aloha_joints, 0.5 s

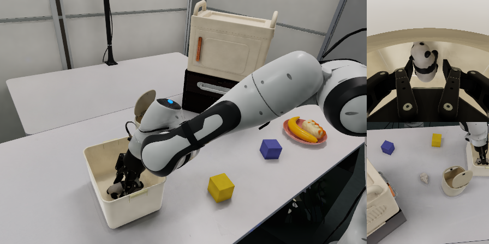R joints 29 24 11 -114 20 157 113, 526 460 29, 15 39 -91, -99 5 -14, 54. Camera -14 634 674, 67 -49 -56, -54 -84 9
[0.511, 0.414, 0.190, -1.986, 0.351, 2.739, 1.968, 0.61]

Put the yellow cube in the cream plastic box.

[0.529, 0.268, 0.156, -1.953, 0.299, 2.558, 2.017, 0.61]
